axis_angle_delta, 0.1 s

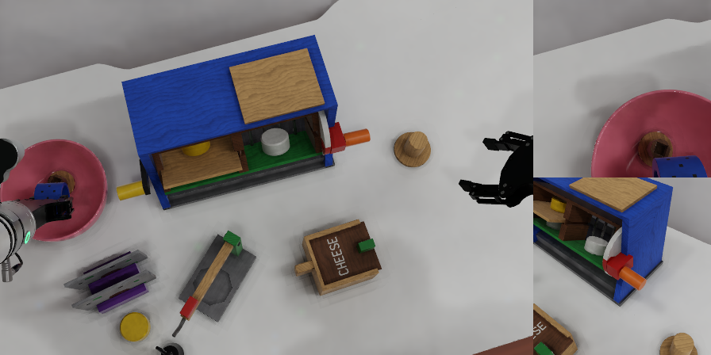R 339 -270 171, 51 43 -74, 64 -77 0, 61. L 481 280 93, 41 -10 -91, -25 -97 -1, 36. Camera 179 64 947, 28 -9 -96, -30 -95 0

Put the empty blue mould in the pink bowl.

right position: 0.0 0.0 0.0; gripper: 6.2
left position: -0.1 -0.4 -2.4; rotation: -0.96 0.17 -0.23 0.4; gripper: 2.4
